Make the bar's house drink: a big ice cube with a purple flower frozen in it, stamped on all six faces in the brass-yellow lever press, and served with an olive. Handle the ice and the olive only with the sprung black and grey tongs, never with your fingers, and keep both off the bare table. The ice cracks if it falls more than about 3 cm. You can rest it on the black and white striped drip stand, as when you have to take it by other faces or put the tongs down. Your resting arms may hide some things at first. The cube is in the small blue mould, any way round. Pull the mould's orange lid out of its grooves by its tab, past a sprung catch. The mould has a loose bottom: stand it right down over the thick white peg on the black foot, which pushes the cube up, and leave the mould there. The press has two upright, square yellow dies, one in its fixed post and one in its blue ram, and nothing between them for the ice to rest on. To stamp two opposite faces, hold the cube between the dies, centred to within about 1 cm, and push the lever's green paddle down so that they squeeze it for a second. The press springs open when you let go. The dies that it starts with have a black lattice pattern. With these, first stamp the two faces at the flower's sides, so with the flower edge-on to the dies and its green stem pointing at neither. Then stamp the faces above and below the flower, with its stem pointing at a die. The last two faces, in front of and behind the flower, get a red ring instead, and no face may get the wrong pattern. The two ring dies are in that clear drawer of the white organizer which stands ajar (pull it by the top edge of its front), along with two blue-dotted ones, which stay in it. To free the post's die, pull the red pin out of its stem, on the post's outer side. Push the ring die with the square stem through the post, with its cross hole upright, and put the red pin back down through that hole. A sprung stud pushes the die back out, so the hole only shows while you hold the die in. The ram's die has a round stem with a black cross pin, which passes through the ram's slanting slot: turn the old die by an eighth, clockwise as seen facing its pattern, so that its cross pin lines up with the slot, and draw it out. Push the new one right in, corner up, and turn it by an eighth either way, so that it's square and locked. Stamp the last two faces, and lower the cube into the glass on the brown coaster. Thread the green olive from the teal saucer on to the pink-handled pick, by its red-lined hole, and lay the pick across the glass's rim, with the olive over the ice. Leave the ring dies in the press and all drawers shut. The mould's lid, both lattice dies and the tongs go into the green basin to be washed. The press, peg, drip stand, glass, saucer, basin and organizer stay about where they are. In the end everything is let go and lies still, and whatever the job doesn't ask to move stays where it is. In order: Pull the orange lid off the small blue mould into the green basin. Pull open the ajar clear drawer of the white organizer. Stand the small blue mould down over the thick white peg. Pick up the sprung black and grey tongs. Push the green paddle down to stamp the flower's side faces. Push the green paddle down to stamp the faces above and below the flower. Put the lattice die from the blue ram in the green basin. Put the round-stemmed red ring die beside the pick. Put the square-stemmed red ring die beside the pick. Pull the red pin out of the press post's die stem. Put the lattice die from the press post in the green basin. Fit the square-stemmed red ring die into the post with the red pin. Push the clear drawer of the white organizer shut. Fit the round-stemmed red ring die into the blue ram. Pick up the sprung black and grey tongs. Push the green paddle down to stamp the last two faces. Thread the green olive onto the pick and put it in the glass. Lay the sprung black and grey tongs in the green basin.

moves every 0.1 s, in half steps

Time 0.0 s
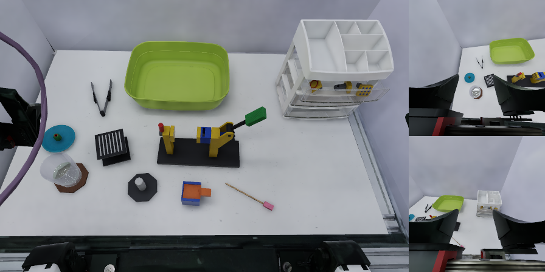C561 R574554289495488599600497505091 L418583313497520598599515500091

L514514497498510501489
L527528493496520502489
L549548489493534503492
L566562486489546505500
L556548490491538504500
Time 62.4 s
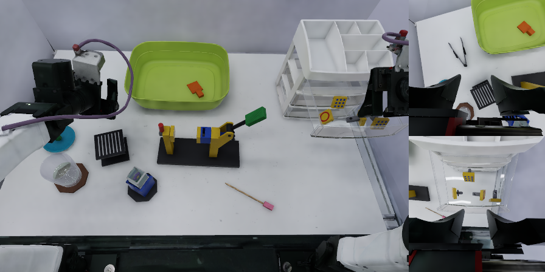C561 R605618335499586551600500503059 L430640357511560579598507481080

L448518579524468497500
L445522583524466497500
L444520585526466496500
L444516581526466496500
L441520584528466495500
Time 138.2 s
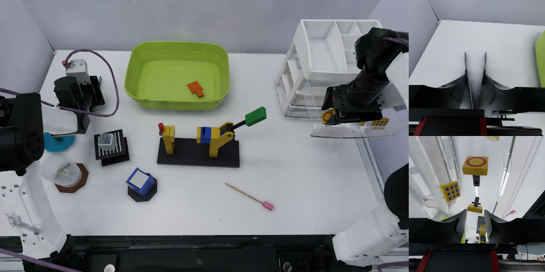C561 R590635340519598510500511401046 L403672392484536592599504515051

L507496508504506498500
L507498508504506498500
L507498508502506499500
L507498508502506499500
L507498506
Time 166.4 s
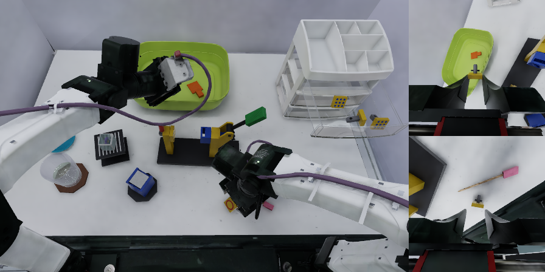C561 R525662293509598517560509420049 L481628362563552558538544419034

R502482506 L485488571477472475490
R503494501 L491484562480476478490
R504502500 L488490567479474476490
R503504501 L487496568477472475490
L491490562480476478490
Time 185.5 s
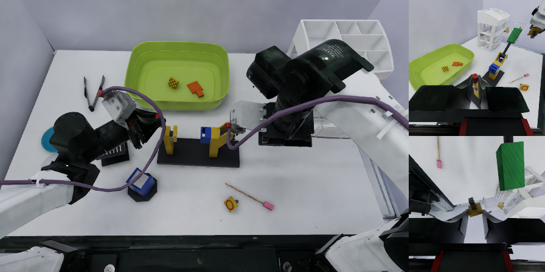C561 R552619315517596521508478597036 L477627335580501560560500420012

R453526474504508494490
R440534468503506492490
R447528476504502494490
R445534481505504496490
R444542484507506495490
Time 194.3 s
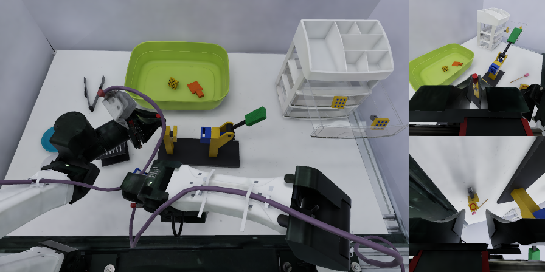C561 R502660290519596523503476597058 L477627335580502560560499420012

R525442520495498530509
R530416527494496543500
R524402533495492552500
R514406533494490554500
R504424537492486551500
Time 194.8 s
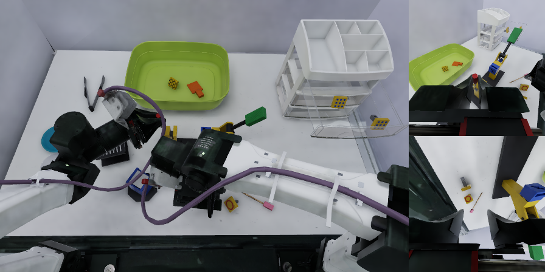C561 R508643295494598520511481598062 L477627335580502560560499420012

R497440540492484549500
R485450547492484549500
R472452554493484552500
R456456563494482554500
R442454571495482558500
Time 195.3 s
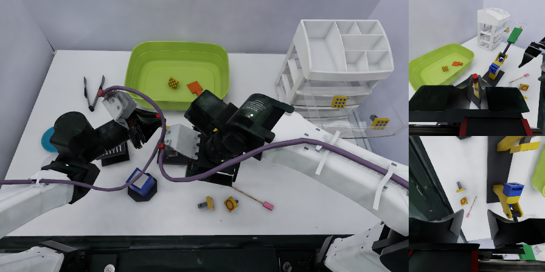C561 R509636305469594512514491599062 L477627335580502560560499420012

R429454581501482560500
R416456586501482562500
R425472569502484549500
R423482570501484545500
R422480573503484544500
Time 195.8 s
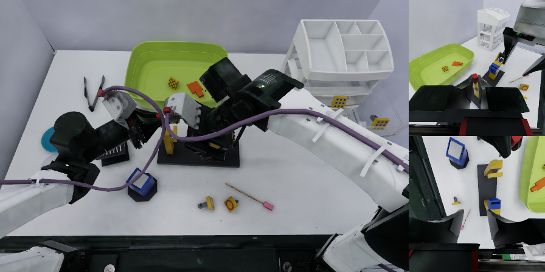C561 R500632317446584508512499599062 L477627335580502560560499420012

R423476576504486546500
R428480577505488543500
R435486563507490538500
R437484553507488534500
R443484547508490531500
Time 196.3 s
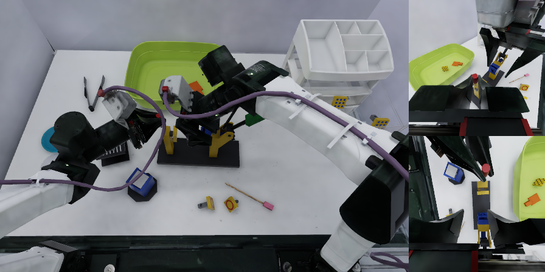C561 R492633327433574504510503599062 L477627335580502560560499420012

R453482543509492527500
R462486533509494522500
R467490524508494519500
R467494520507494517500
R469500515506494515500
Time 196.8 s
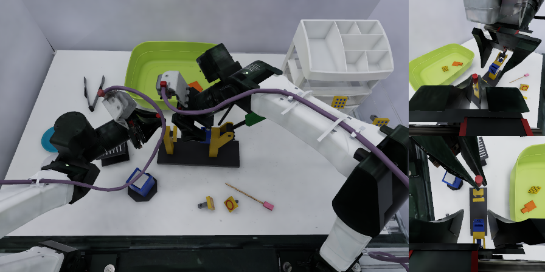C561 R488634330428570504508502600062 L477627335580502560560499420012

R470506512505494511500
R471508509505496511500
R478508509504496509500
R481506508504496509500
R484508504501496508500
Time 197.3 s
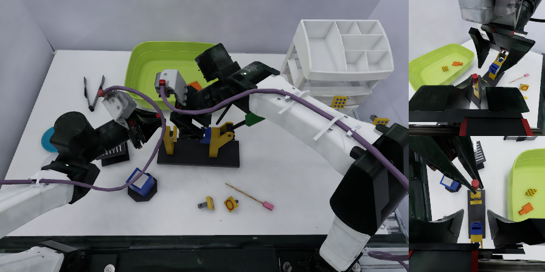C561 R487634332427568506508501600062 L477627335580502560560499420012

R486508502500496506500
R486510502500496506500
R487510501500496506500
R487510501500496504500
R491506499
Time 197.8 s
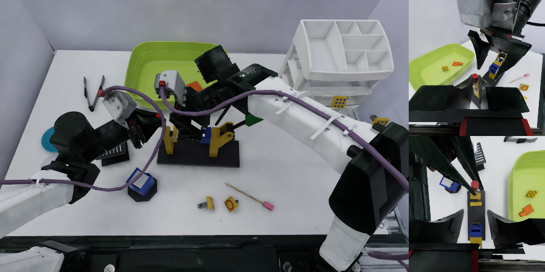C561 R486635332426567505507501600062 L477627335580502560560499420012

R494500500
R496496500
R497494499
R499496498
R499496498
R500496500
R502496499
R502496499
R503496501
R503496501
R503496501
R502496499
R502496499
R503496501
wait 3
R496498500503500501500
R490498497
R486502497503498503500
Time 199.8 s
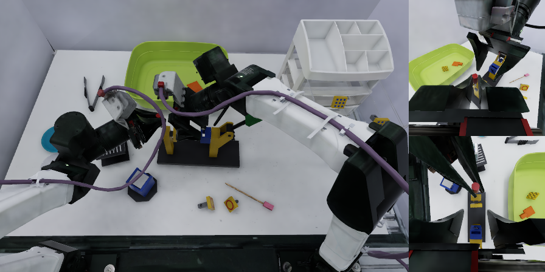C561 R485635332425566504506501600062 L477627335580502560560499420012

R481504497506498504500
R481510501506498504500
R482518503506500504500
R484528504
R484534504
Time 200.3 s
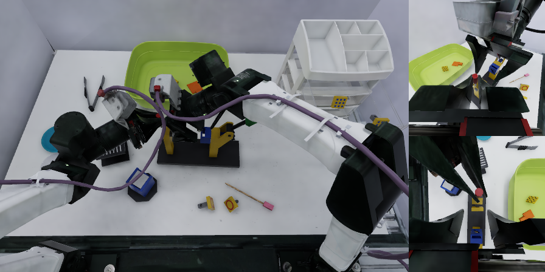C561 R482636331424565504504499600062 L477627335580502560560499420012

R487530505
R488530507
R490536506
R491540506
R491544506
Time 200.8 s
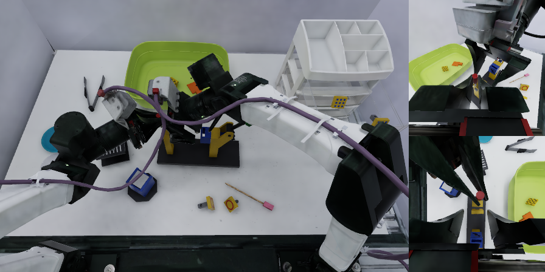C561 R481637331423563504504498600062 L477627335580502560560499420012

R490546506
R491544506
R493542505498504494500
R496536506
R496532506
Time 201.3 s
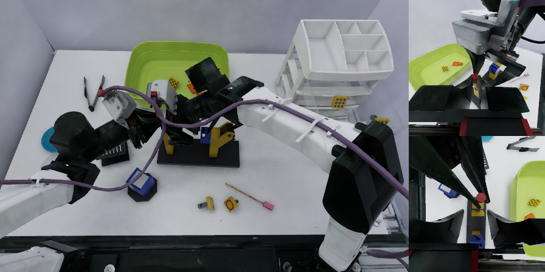C561 R480640331423563504504498600062 L477627335580502560560499420012

R499528507
R499526507
R498524505
R499518503
R500512500
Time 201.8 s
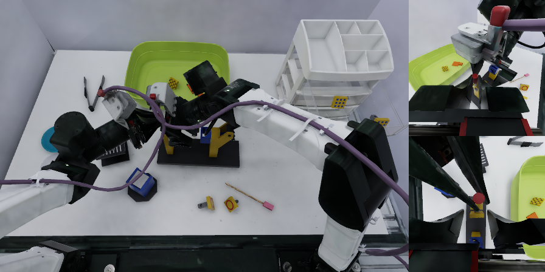C561 R479643332424565505505498600062 L477627335580502560560499420012

hold
hold
hold
R502498499499498503460
R502498499498498501460
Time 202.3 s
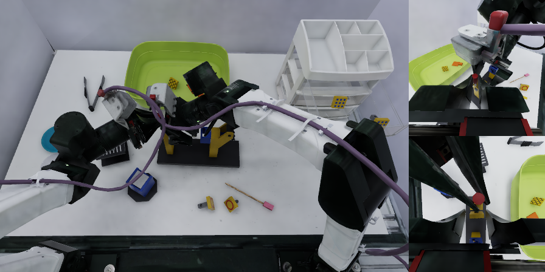C561 R479643332424565505505498600043 L477627335580502560560499420012

R502498499498498501460
R501498497498500501466
R501498497498500501466
R501498497498500501466
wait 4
R508498499
R516498502
R522498502
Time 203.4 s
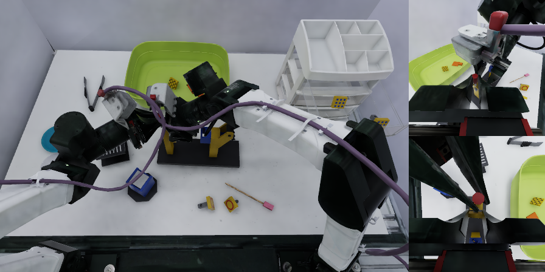C561 R479643332424565505505498600034 L477627335580502560560499420012

R525498498
R532500498
R538500498
R544500497
R549500498500504494490
